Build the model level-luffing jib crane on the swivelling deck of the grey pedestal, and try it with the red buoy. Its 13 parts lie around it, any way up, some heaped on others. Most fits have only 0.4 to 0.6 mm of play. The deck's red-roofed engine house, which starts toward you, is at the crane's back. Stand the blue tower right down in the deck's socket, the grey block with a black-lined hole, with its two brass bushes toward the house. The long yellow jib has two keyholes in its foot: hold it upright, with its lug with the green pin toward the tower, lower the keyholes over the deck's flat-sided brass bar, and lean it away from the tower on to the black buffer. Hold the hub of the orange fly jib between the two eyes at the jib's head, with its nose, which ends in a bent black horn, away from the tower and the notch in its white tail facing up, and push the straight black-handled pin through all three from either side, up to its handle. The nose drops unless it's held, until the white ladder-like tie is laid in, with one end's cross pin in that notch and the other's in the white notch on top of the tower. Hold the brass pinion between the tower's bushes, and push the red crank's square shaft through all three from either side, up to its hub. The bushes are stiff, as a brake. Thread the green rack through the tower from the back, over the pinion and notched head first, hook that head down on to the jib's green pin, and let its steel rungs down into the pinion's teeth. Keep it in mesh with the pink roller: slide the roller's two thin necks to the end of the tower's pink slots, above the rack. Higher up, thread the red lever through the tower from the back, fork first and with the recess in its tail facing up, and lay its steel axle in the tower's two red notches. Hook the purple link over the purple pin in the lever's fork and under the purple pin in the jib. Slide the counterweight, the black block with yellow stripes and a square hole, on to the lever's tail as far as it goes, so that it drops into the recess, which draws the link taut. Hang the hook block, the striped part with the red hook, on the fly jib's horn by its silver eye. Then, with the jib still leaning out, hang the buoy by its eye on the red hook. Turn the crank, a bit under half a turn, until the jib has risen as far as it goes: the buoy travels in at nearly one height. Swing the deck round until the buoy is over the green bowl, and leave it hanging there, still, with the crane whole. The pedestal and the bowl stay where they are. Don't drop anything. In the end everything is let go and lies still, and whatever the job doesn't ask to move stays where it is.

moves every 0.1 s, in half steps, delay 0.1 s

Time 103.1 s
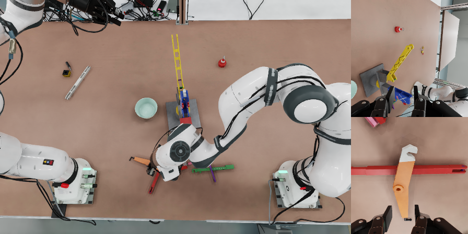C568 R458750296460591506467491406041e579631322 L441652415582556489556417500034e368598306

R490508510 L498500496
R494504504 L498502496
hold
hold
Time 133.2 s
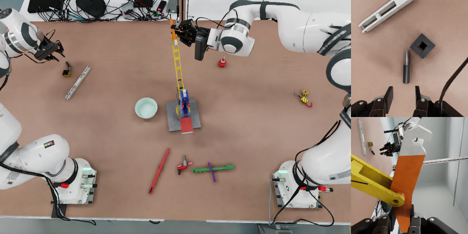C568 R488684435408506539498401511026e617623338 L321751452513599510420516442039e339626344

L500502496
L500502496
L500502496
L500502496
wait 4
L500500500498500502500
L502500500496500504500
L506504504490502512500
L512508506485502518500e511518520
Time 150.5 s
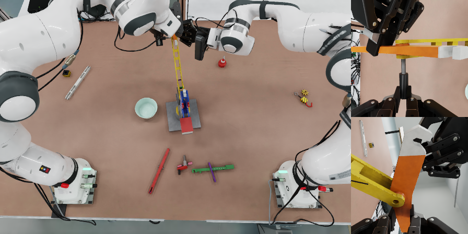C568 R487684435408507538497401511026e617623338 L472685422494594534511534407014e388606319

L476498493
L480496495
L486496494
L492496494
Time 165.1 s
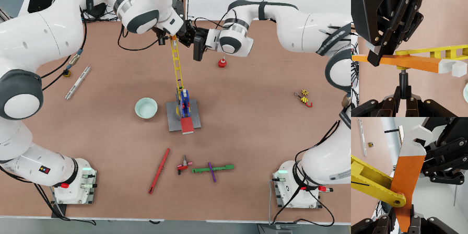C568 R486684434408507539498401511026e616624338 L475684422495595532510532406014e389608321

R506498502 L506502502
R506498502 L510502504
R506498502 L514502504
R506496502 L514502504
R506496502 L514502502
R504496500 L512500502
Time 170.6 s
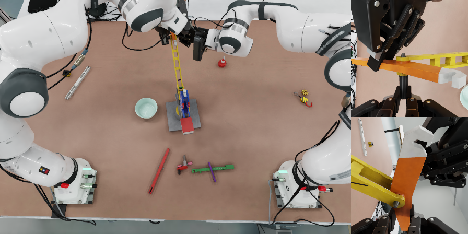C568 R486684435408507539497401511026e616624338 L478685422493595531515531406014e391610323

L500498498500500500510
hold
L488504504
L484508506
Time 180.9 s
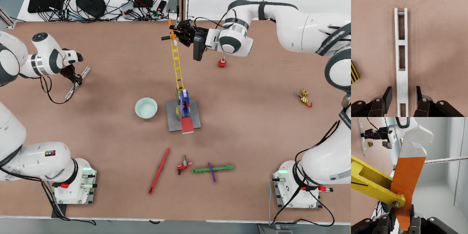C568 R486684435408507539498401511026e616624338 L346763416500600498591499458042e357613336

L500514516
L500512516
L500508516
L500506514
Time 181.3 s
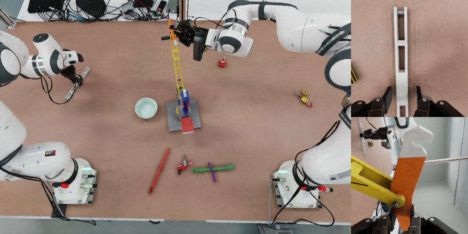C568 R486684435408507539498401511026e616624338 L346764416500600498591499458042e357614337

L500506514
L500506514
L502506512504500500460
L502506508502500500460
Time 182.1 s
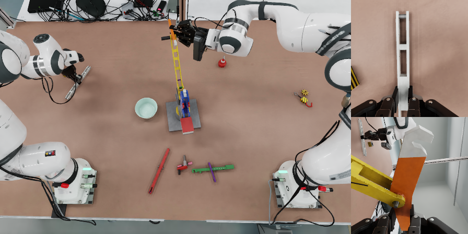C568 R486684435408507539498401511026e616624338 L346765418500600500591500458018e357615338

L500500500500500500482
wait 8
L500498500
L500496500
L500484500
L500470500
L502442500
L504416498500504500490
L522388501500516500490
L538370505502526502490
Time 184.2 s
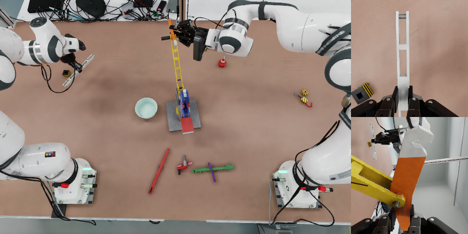C568 R486684435408507539498401511026e616624338 L357743426501600506579503439018e362607327

L626346502510582506490
L626344496512584508490
L626344484512584508490
L625346474514584508490
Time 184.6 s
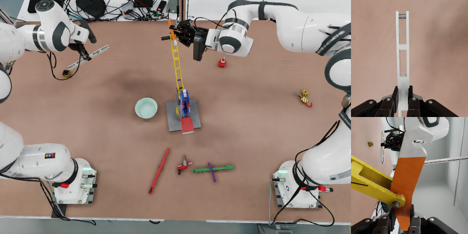C568 R486684435408507539498401511026e616624338 L379722430503599513547510412018e366602316

L625348462514584508490
L625350454514584508490
L624356444514584508490
L626360436516584508490
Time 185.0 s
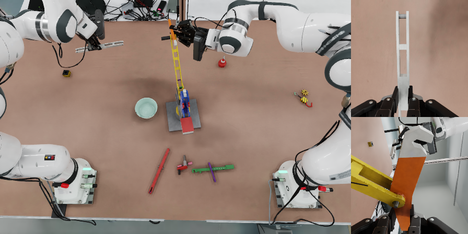C568 R486684435408507539498401511026e616624338 L401701428509598519505519402018e370598304

L626368428518582507490
L628374422518582509490
L630386414520582509490
L633394410520582509490
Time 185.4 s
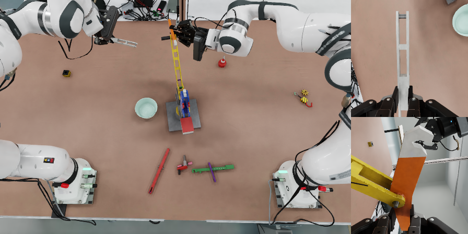C568 R486684435408507539498401511026e616624338 L424682421517595524464529411018e372597293

L637410406520580509490
L639422406520578509490
L643444406520574509490
L647462408520570509490
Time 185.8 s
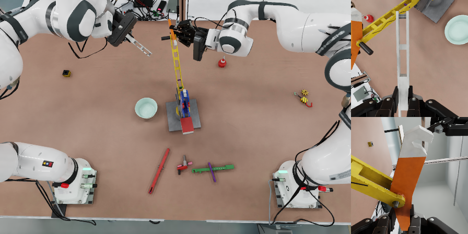C568 R486684435408507539498401511026e616624338 L448669408526593527431537438018e372596286

L647482410520562507490
L648494416520558505490
L638506422518552503490
L628512430516546502490
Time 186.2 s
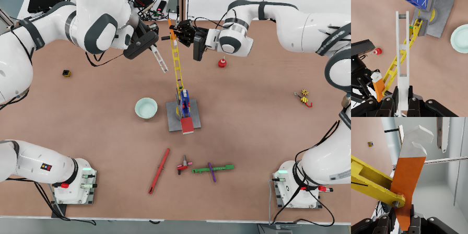C568 R486684435408507539498401511026e616624338 L473666393533591526414540467018e373597284

L608516443512540502490
L591516453512534502490
L565520468510526502490
L545524481508518504490
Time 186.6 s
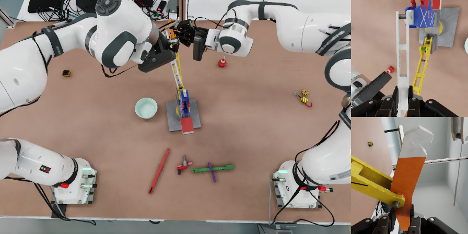C568 R486684435408507539498401511026e616624338 L490668382538589524410542487018e376597286

L524526493508512504490
L510526502508508504490
L498520506508504504490
L492516508506504506490
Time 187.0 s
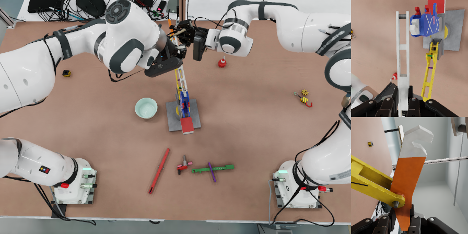C568 R486684435408507539498401511026e616624338 L496671379541589522410543492018e377597288

L488510506506502506490
L488506504508502506490
L488504504508502506490
L488504504508502506490
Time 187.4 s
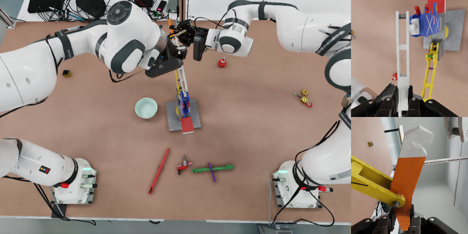C568 R486684435408507539498401511026e616624338 L496672379541589522410543493018e378597289

L488504504506502506490
L488504504
L490502504
L492498504
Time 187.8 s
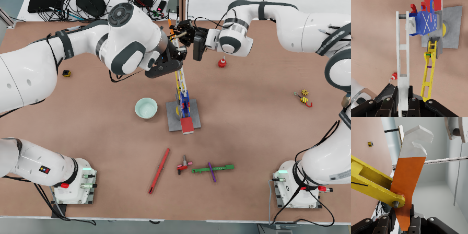C568 R486684435408507539498401511026e616624338 L495673380539589523409541495018e378597289

L494498502
L494496500
L496496500
L496496498
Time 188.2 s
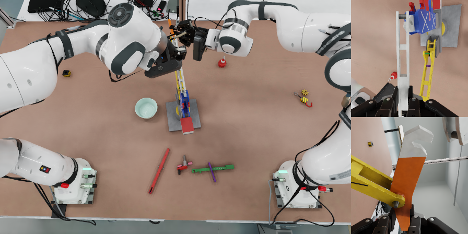C568 R486684435408507539498401511026e616624338 L495674380539589524409541495018e378597289

L496496498
L498498498
L498498498
hold
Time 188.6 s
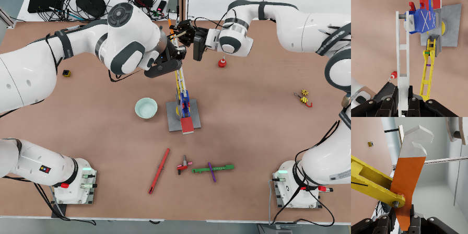C568 R486684435408507539498401511026e616624338 L495673380539589524409541495018e378597289

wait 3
L498504498
L498504498
L498512498500498498490
L498516498
L498520498502498496490
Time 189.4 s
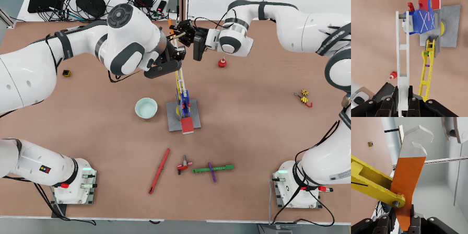C568 R486684435408507539498401511026e616624338 L494674380538589524409541495018e378597289

L498520498
L500518498
L502514498
L504508498
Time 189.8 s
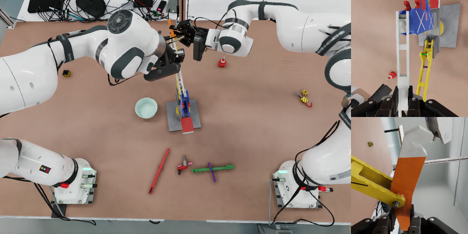C568 R486684435408507539498401511026e616624338 L493677380538589525409541494018e378597288

L508506500
L510502500
L514502502
L516500502502502496490
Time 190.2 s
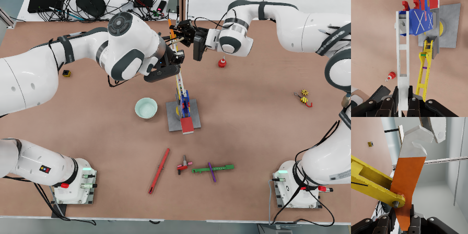C568 R486684435408507539498401511026e616624338 L493678380539589525409541494018e378597288

L518500503
L520502505
L520504505
L522504507
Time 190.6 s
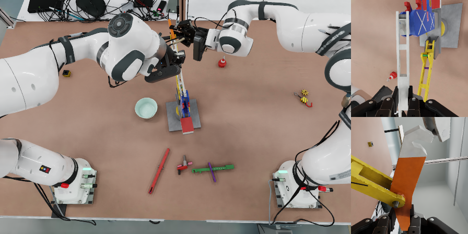C568 R486684435408507539498401511026e616624338 L494678379539588526409542495018e378597288

L524504509
L526504509
L528504511
L528506511498500500490
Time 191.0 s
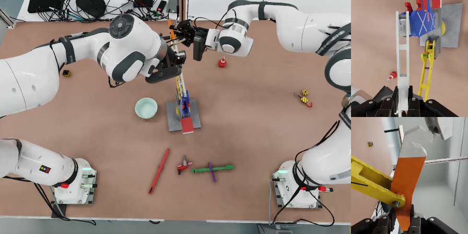C568 R486684435408507539498401511026e616624338 L495678379539588527409542495018e378597288

L528506513496500502490
L530504511494500506490
L530504511494500510490
L526504511492500512490
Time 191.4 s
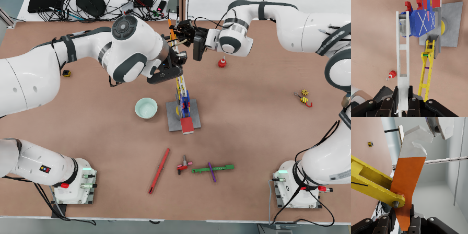C568 R486684435408507539498401511026e616624338 L495678379537589528408540494018e378597289

L524506511490500514490
L524506511490498514490
L524506511490498516490
L524506511490498516490
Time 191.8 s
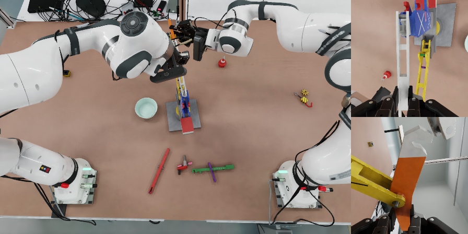C568 R486684435408507539498401511026e616624338 L495678379529591528406533492018e380597292

L524508511490498516490
L524508511490498514490
L524508511490498514490
L522508511490498514490
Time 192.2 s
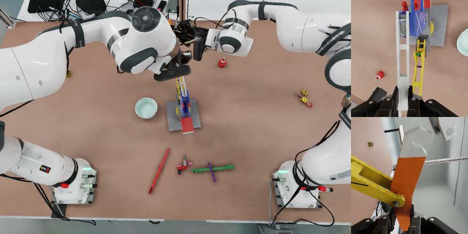C568 R486684435408507539498401511026e616624338 L495678379521594527404524490018e382598295

L524510509490498516490
L524510507490500516490
L526512505490500516490
L526512505490500516490
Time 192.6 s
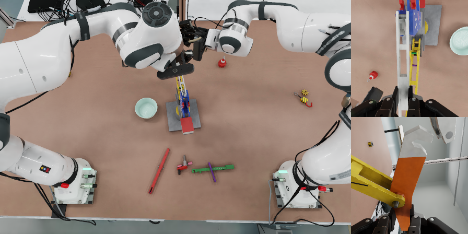C568 R486684435408507539497401511026e616624338 L495677380513596526402517487018e384599300

L526514505490498516490
L524514505490498516490
L526514505490498516490
L524516505490500514490
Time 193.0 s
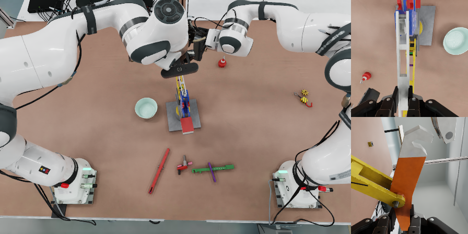C568 R486684435408507539497401511026e616624338 L495677380505597525402509485018e386601304

L524516505490500514490
L520516505492500510490
L518516503492500508490
L514518504494502504490
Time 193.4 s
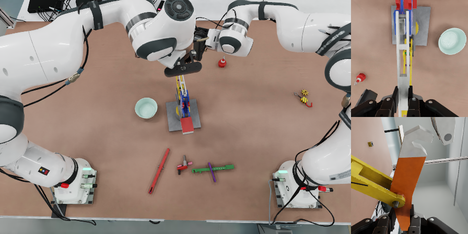C568 R486684435408507539497401511026e616624338 L495677380499597524401503484018e389602307

L512518502494502502490
L512516502
L510518502
L510518502
L510518502
L510518502
L510518502
L510516502
L510516502
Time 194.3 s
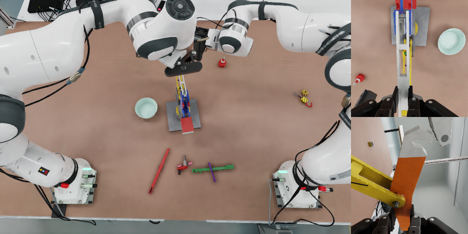C568 R486684435408507539497401511026e616624338 L495678380498597523401502483018e389603308

L510514502
R498496498 L508512500
R496496498 L506512500
R496496498 L506512500
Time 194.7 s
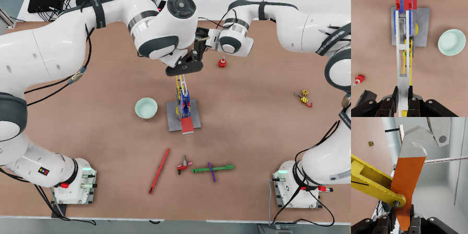C568 R487685435408507539497401511026e616624338 L495678380498597522401502483018e390603309

R496496498 L506512500
R496496498 L506512500
R496496498 L506512500
R496496498 L506512500
R498496500 L506512500
R498496500 L506512502
R498496500 L506512502
R498496500 L506512502
L506512502
L506512502
L506510502
L504506502
L504502502
L502496504500500500490
L502490504
L504488506
L504486506
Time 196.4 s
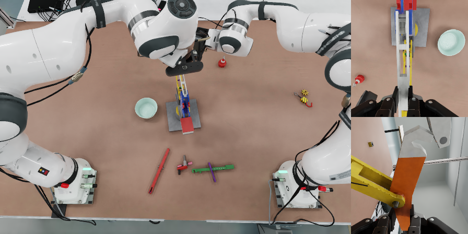C568 R486684434408507539497401511026e616624338 L495678380498598522401502483018e390603309

R502502504 L506486506500502496490
R504504504 L508488504502504492490
R504506506 L506490504502504488490
R504506506 L506490502503506482490
